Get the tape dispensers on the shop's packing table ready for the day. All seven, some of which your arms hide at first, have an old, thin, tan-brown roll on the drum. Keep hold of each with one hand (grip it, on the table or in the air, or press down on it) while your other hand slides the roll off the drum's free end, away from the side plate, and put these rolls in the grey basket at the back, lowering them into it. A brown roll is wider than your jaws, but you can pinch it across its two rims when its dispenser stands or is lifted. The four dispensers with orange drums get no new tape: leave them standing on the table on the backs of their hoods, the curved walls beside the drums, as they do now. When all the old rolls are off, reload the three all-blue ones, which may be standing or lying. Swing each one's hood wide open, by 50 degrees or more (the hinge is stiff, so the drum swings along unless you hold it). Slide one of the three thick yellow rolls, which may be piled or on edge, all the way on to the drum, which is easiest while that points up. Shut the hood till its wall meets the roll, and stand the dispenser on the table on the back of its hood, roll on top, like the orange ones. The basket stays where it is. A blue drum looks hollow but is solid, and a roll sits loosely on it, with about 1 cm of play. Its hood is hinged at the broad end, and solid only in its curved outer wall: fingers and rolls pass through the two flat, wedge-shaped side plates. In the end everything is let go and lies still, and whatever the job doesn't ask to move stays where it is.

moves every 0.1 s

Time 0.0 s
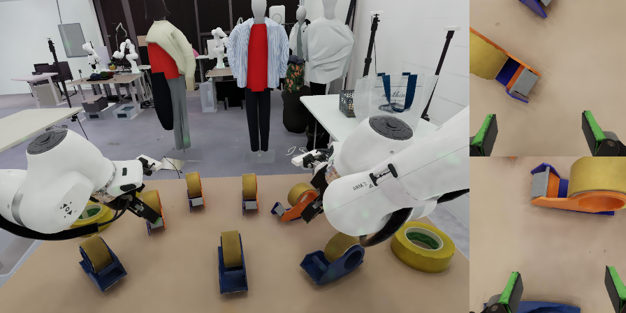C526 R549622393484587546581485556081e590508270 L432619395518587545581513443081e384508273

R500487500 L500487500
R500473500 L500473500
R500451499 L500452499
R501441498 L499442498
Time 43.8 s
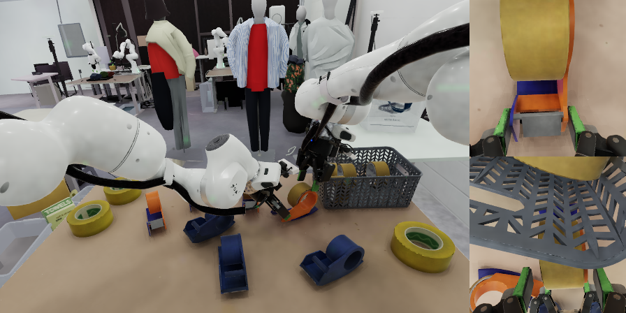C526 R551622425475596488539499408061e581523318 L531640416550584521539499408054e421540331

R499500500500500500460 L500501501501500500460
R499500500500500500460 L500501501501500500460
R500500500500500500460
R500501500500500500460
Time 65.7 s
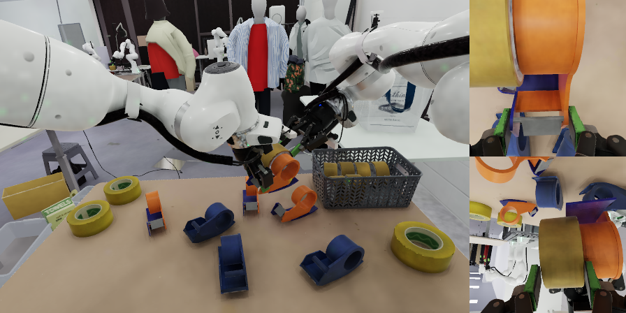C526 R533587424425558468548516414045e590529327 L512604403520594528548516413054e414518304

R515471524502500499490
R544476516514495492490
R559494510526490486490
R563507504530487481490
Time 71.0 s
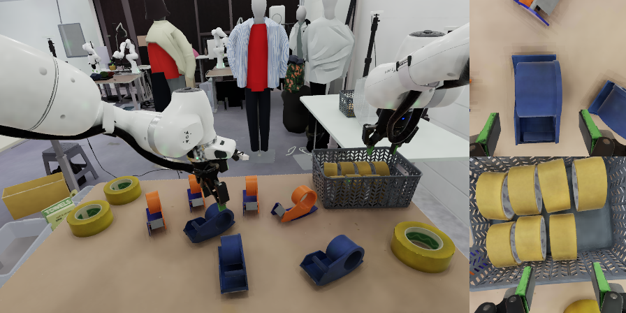C526 R608599431503596528600500491058e593512296 L479625408508600505557500418076e410519311

L503524503
L502521502
L502512502501499499460
L501504501501499499460
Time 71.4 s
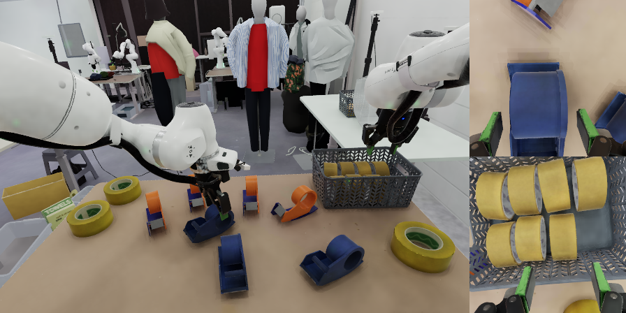C526 R608599431503596528600500491058e593512296 L479632409508599506557500418068e412521313

L501499500500500500460
L500499500500500500460
L500500501500500500460
L500501501500500500460
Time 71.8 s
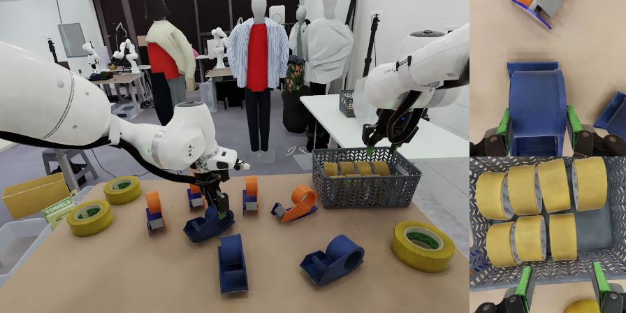C526 R608599431503596528600500491058e593512296 L479632409509599506557500418050e411521313

L501486499499499500460
L500471499498497499460
L497447493493487496490
L494437487488479494490
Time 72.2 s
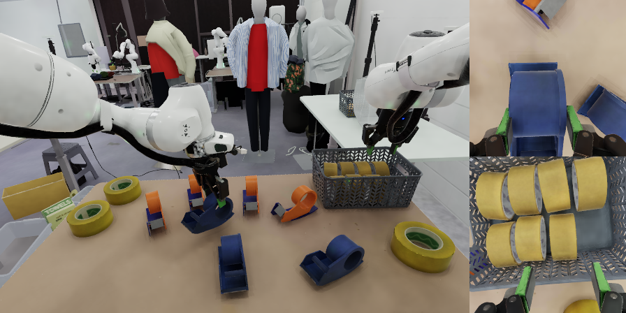C526 R608599431503596528600500491058e593512296 L479617407512599500567492427050e408519310

L493446482482473493490
L494461480479469493490
R488498493498493498500 L493481480477468495490
R475496486497485497500 L493487480477468497490
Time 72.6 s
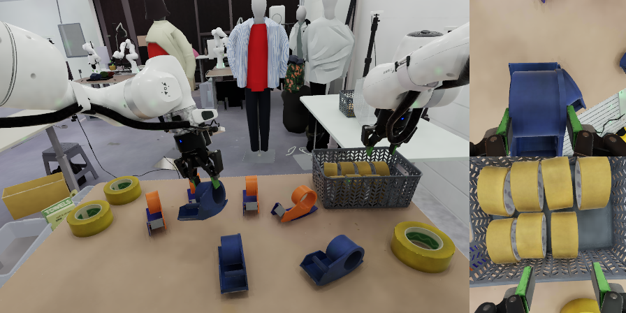C526 R605599429503596526600498499058e592512295 L476603399525594479590469470050e404516309

R454491475496476496494 L493492479475469499490
R447489468496470494494 L494496480474469500490
R442490465496468494490 L493498481472471502490
R443491467496468495494 L494498481472472503490
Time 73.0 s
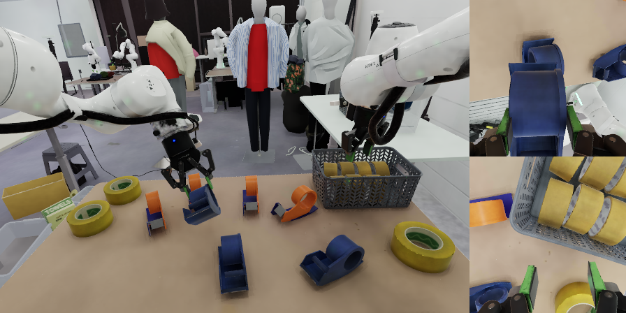C526 R583595417500598521590491542049e590510286 L473602390538582458592471526050e402517311

R445492468495468496491 L494497480471474505490
R444490468495468496495 L493497480470474507490
R443490468496467497489 L493498480469476509490
R443490468496467498494 L493498481469478509490
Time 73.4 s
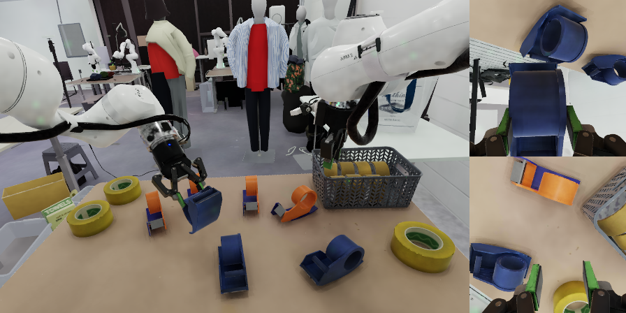C526 R559591405498599514559490580039e588509280 L470601382548565441576502565050e401519315

R452492472497472499491 L494497480467480511490
R459493477497477499500 L493497481466481512490
R462493478498477500493 L493498481466484513490
R459493477497476500500 L493498481466485514490
